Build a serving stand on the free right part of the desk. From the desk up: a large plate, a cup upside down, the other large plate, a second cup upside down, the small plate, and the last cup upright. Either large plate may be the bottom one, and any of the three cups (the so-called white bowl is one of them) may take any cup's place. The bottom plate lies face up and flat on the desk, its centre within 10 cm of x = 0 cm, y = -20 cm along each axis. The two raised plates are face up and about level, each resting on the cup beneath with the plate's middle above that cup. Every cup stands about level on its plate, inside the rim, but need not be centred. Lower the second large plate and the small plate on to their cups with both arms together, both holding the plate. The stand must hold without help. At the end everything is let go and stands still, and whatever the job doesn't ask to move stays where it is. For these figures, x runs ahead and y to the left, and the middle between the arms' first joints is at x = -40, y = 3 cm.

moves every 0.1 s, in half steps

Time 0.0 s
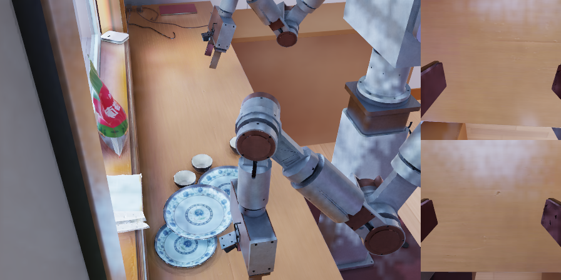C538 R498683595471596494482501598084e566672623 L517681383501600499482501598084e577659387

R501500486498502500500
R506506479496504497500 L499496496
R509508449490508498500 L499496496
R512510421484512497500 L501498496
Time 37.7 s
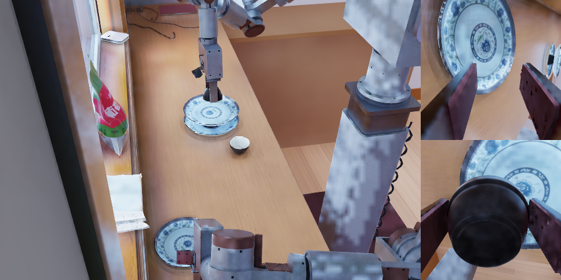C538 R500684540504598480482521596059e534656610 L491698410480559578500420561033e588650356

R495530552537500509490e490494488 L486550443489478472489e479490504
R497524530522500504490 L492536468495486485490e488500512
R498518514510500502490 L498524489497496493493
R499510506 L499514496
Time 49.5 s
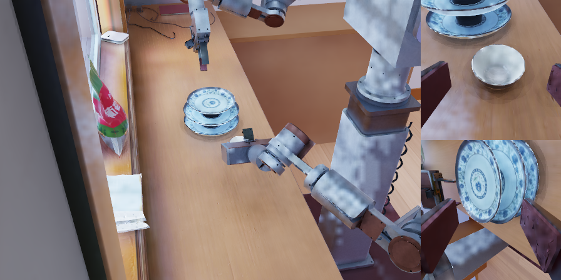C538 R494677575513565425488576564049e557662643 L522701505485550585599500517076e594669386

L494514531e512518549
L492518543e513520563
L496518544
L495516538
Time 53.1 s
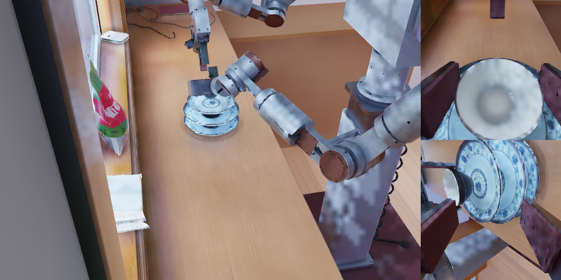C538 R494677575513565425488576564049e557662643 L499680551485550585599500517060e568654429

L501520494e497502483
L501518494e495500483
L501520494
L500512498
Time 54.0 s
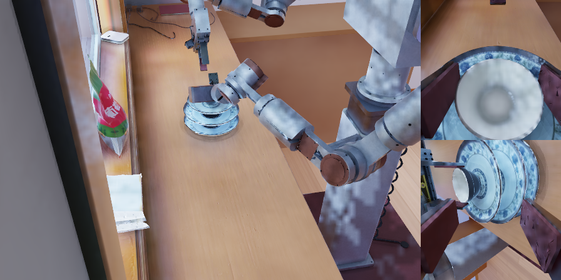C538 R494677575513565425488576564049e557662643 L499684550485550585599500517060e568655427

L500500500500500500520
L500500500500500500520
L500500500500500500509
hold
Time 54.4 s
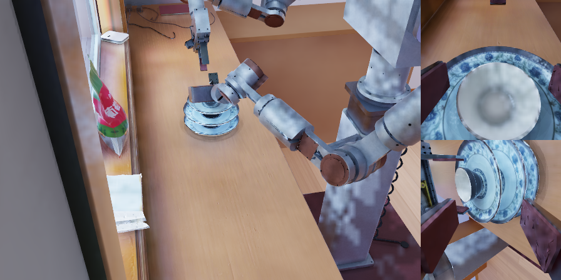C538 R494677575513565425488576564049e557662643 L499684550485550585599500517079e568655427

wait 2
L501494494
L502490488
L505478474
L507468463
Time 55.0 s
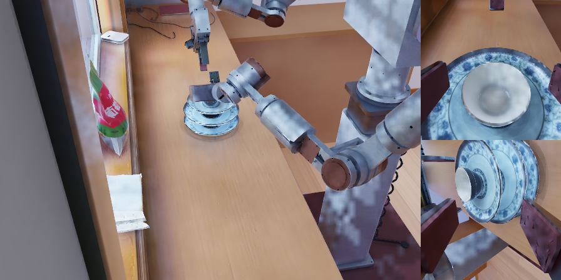C538 R494677575513565425488576564049e557662643 L500681546485549586599500517079e568656423

L510462445
L512460431
L511470429
L510476433
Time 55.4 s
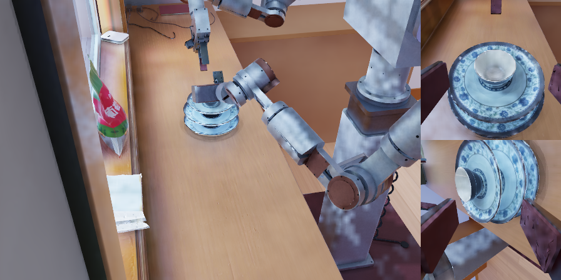C538 R494677575513565425488576564049e557662643 L502673532485550586599500517079e569658413

L509484451
L506492469
L502498486
hold
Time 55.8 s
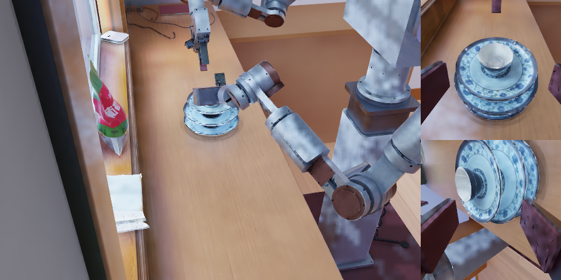C538 R494677575513565425488576564049e557662643 L503671527485550585599500517079e570658407

hold
hold
hold
hold
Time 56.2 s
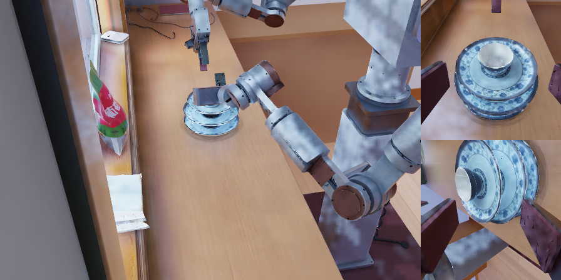C538 R494677575513565425488576564049e557662643 L503671527485550585599500517079e570658407

hold
hold
hold
hold
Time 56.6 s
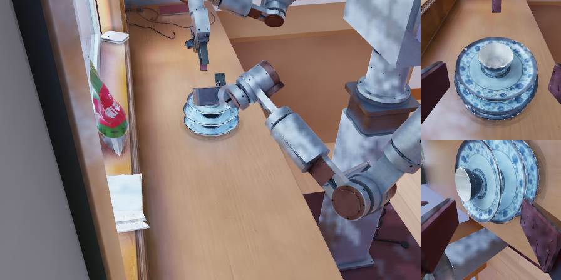C538 R494677575513565425488576564049e557662643 L503671527485550585599500517079e570658407

hold
hold
hold
hold
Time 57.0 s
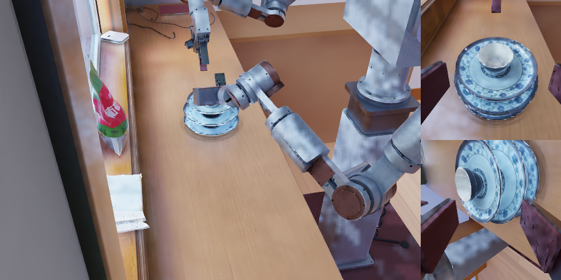C538 R494677575513565425488576564049e557662643 L503671527485550585599500517079e570658407

done
